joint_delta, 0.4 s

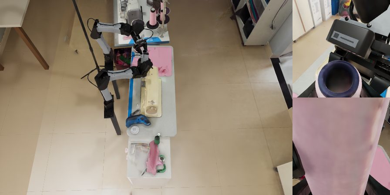R joints 20 87 65 -9 -58 -25, 324 38 270, 14 95 -26, 99 -15 -2, 47. L joints -11 75 76 -34 47 26, 323 37 333, 40 -83 -38, -90 -44 1, 40. Camera 262 -1008 1647, 3 45 -89, 100 -8 -1

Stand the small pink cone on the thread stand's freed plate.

R502498492516499511524 L496496488505484487460
